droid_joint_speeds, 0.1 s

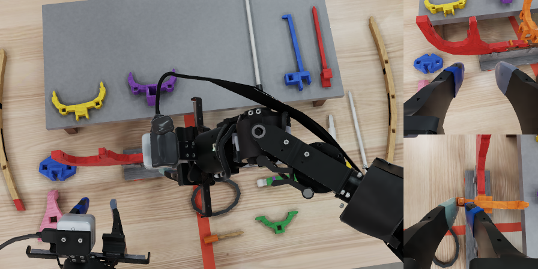R joints 41 21 -66 78 31 36 -26, 277 51 126, 7 63 -77, 100 -4 6, 10. L joints 34 -21 9 103 -14 5 -5, 232 153 129, 89 -16 -43, -18 -98 0, 34. Camera 130 14 824, 26 -3 -97, -12 -99 0

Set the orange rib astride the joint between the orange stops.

[0.08, -0.06, -0.19, -0.21, -0.07, 0.04, 0.22, 1.00, 0.00, 0.00, 0.00, 0.00, 0.00, 0.00, 0.00, 0.65]
